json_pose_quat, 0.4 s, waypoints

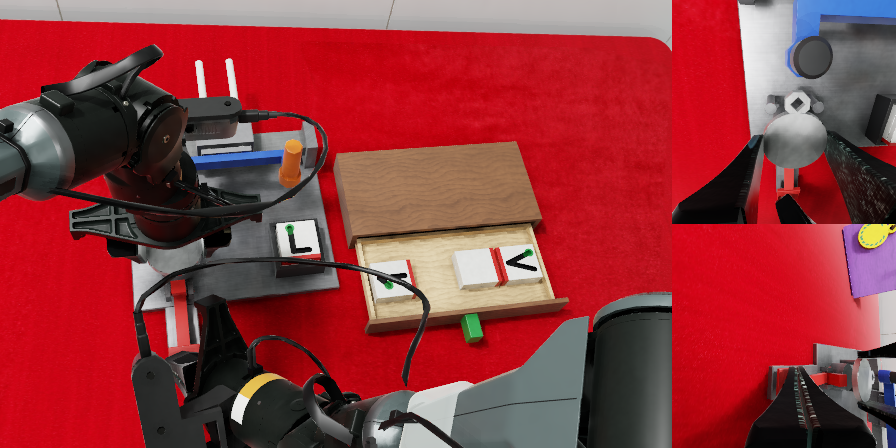R 211 41 34, 54 54 -65, 72 11 69, 0. L 323 46 59, 7 1 -100, 6 -100 0, 55. Camera 4 4 690, 46 -17 -87, -11 -99 13
{"right": {"position": [0.211, 0.041, 0.034], "rotation": [0.069, 0.524, 0.741, 0.414], "gripper": 0.000}, "left": {"position": [0.323, 0.046, 0.059], "rotation": [0.002, -0.999, -0.031, -0.035], "gripper": 0.055}}

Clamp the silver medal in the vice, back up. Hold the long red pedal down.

{"left": {"position": [0.322, 0.047, 0.049], "rotation": [0.012, -0.999, -0.035, -0.026], "gripper": 0.041}}
